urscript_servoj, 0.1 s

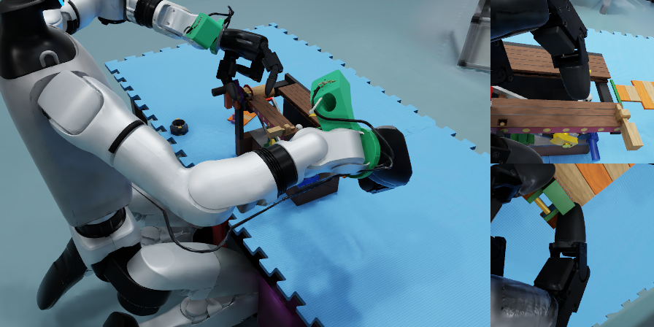R joints -34 -59 23 23 6 22 20, 371 -247 178, 4 59 -81, 100 -7 0, 21, tips 7 72 125, 3 102 118, -42 46 51. L joints -75 47 -80 1 -40 12 7, 319 -33 213, -29 -59 -75, -74 64 -22, 52, tips -8 -57 130, -9 -117 125, -46 -48 60. Camera -94 -681 655, 41 67 -62, 85 -53 0
servoj([-0.5902, -1.0228, 0.4021, 0.4010, 0.1044, 0.3912, 0.3465]) # right
rq_move(198) # right
set_thumb([0.007, 0.072, 0.125]) # right
set_index([0.003, 0.102, 0.118]) # right
set_middle([-0.042, 0.046, 0.051]) # right
servoj([-1.3089, 0.8170, -1.4038, 0.0256, -0.6988, 0.2013, 0.1181]) # left
rq_move(118) # left
set_thumb([-0.008, -0.057, 0.130]) # left
set_index([-0.009, -0.117, 0.125]) # left
set_middle([-0.046, -0.048, 0.060]) # left

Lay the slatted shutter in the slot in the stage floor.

servoj([-0.5931, -1.0124, 0.4057, 0.3779, 0.1020, 0.4181, 0.3375]) # right
rq_move(255) # right
set_index([0.003, 0.103, 0.118]) # right
rq_move(103) # left
set_index([-0.009, -0.116, 0.125]) # left
